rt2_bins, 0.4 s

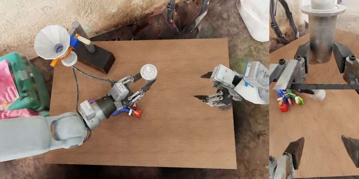R 353 -305 225, 22 61 -76, 94 -35 0, 63. L 395 -156 192, 61 -78 -17, -79 -61 0, 34. Camera 147 -199 967, 26 11 -96, 3 -99 -11

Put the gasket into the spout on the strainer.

0 119 98 110 125 129 117 87 128 128 128 128 128 128 205
